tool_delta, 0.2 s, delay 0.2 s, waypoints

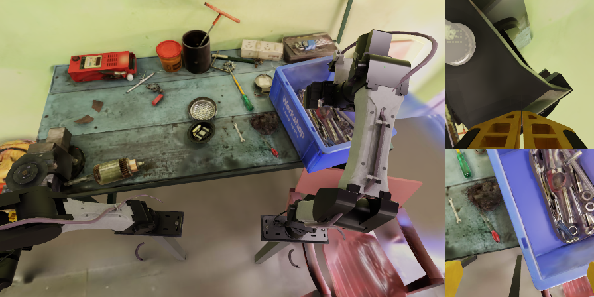R 292 540 446, 1 88 47, 100 1 -5, 94. L -551 721 191, -28 31 91, -80 -60 -4, 0. Camera 846, 1 87 49, 100 -1 0

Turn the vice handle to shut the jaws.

R500500500500500500500 L482436496500501502500
